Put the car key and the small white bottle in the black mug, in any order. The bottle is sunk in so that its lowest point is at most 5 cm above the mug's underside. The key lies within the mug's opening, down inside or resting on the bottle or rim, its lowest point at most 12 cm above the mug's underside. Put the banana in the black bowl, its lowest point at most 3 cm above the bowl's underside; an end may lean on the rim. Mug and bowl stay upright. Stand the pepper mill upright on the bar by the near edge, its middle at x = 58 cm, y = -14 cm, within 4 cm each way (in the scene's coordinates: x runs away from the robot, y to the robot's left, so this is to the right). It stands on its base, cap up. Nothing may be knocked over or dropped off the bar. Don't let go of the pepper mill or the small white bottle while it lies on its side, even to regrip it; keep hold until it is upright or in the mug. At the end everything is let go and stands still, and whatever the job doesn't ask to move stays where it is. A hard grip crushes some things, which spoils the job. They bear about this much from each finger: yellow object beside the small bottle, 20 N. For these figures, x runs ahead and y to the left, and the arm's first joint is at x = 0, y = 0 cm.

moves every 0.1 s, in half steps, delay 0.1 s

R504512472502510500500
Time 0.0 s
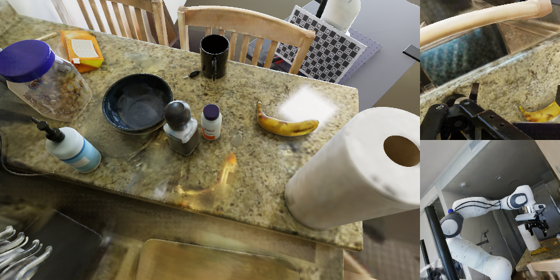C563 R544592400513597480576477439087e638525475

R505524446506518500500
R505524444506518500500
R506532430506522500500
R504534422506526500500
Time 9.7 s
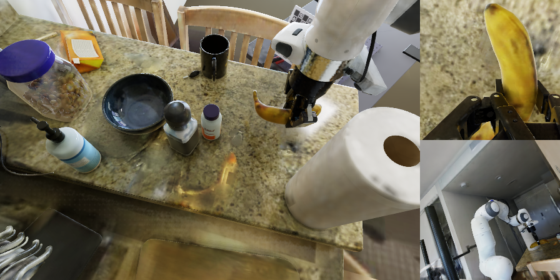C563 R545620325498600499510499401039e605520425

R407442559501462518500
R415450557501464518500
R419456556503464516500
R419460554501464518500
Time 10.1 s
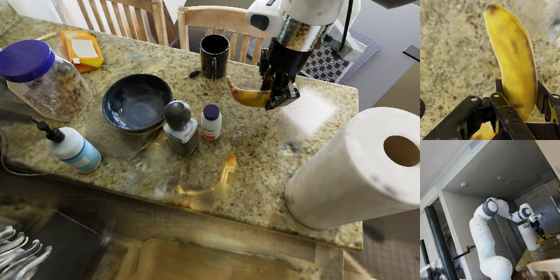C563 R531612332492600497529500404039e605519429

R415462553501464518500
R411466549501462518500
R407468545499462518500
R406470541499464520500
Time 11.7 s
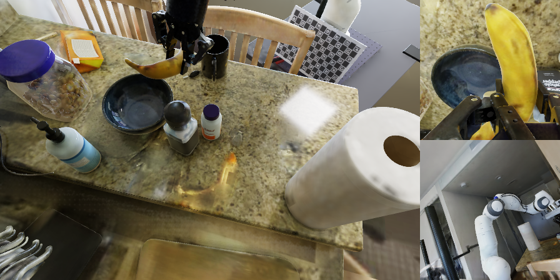C563 R477604345474595483585514449039e590524425

R399536446497466516500
R405546443495470514500
R413550441495472514500
R427558446495482510500
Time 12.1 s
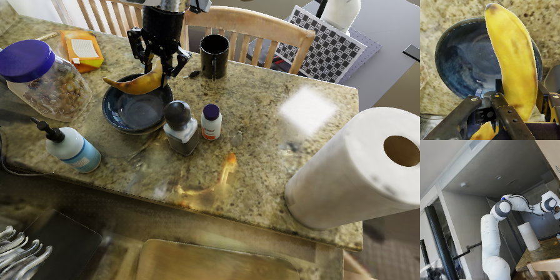C563 R466611339472594479591519463039e581530419

R440558455496490508500
R452552463496494506500
R464534472494496506500
R473528478494498506500
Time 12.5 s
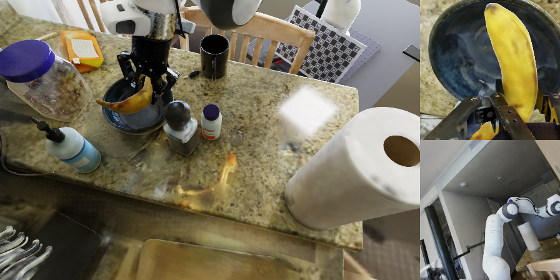C563 R460620334472594478592520467039e575536415

R481522485494500506500
R485520489494500506500
R486520491494500506500
R488518491496500504500
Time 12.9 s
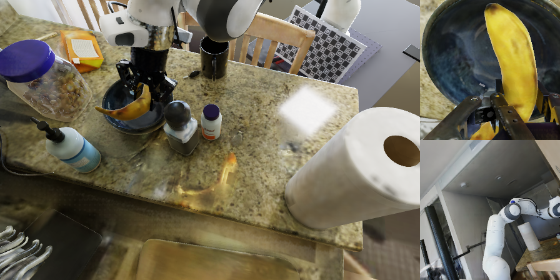C563 R459624333472593478592520467039e573538413

R490514493496500504500
R492512494496500504500
R490512493494500506500
R492514494494500506500
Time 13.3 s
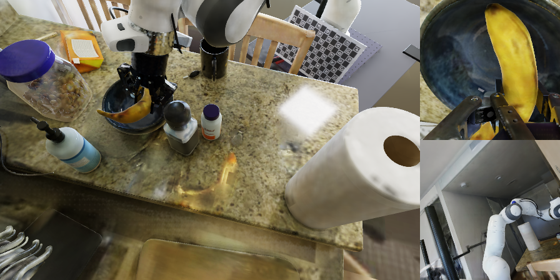C563 R458626333472593478592520467039e572539413

R492512494494500506500
R496510496496500504500
R496504496496500504500
R496500496496500504516
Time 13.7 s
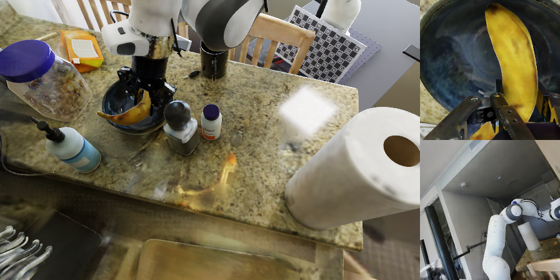C563 R458628333472593478592520467039e572539412

R496500496496500504516
R496500496496500504514
R498502500496500504506
R500504502
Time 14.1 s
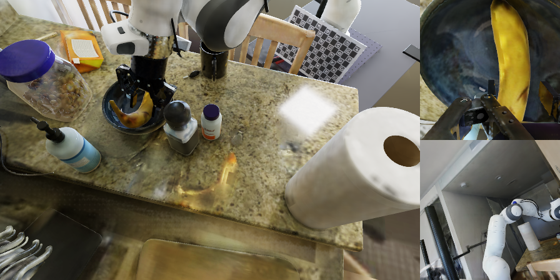C563 R457627332470592476592521467054e571540413

R504506504
R504504504
R504500502
R504498502
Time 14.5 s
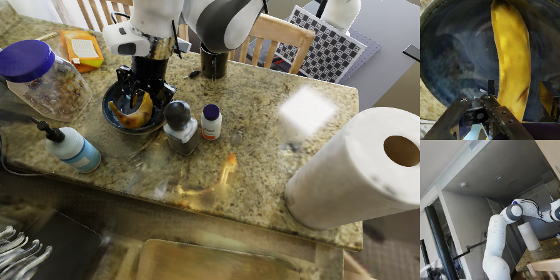C563 R457628332470592475592521466055e571539413

R504496502
R504496502
R502496502
R502496502
R502498502
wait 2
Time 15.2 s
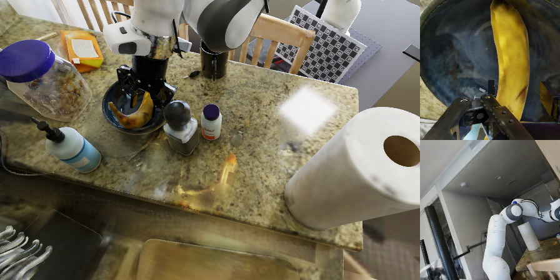C563 R457628332470592475592521467055e571539413

hold
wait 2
R500474502
R502446504
R519430525500510494500
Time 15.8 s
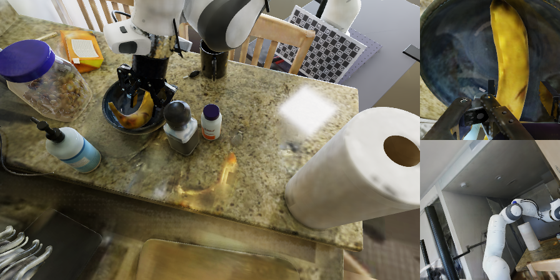C563 R457626332469592475592522467055e573538414

R537422546503520490500
R555430559503532486500
R568444566503538484500
R569460558503536486500
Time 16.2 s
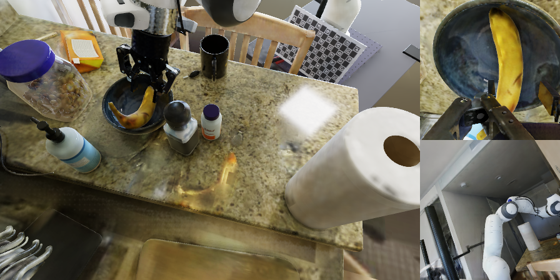C563 R462614338471593478589517457055e578533418

R577468548503538484510
R584470541503540484510
R578472532503536486509
R582472511503536486500
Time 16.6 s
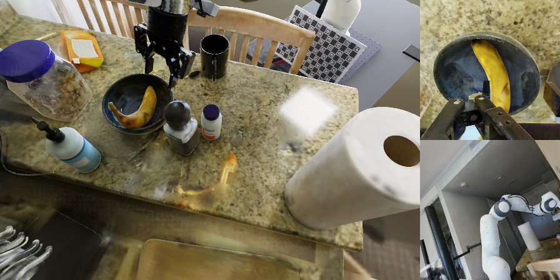C563 R473609343475595483581511443065e586527422

R584474495503538486500
R575478486503536488500
R570484468503538488500
R563488455503540486500
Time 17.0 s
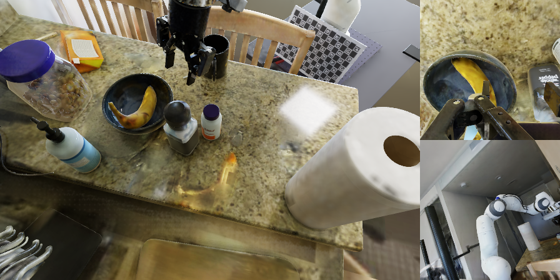C563 R485606341478597486572506431065e592524424

R551492453503536488500
R541496444503536488500
R529498444503534488500
R519500443505530490500
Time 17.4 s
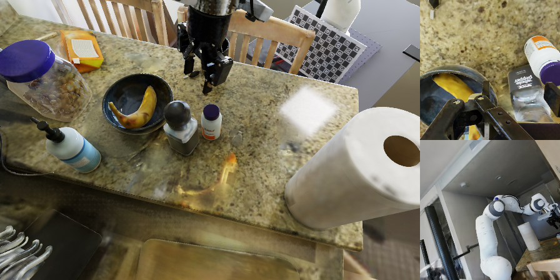C563 R495605334483598489560502420065e593524422

R511504445504526492500
R498506456504520494500
R496510462504518494500
R496510468504516496500
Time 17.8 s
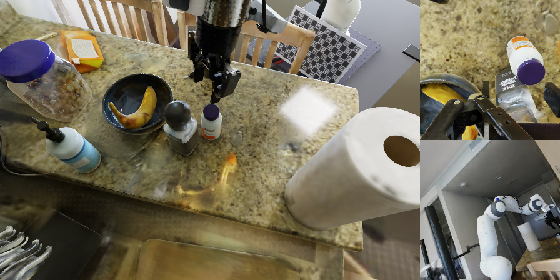C563 R499605329486599491553500415065e593525419

R498510470504514496500
R500510470502512496500
R500510472502510498500
R502510472502510498500
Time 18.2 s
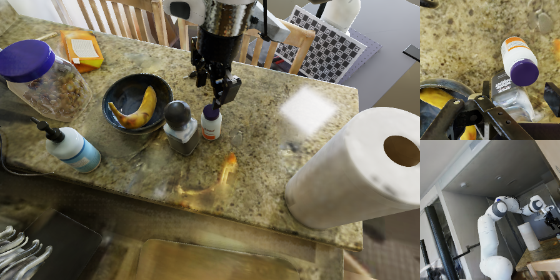C563 R500607327487599492550500413065e592526418

R502510472502510496500
R497508474502510498500
R495506478502508498500
R491502481502508498500
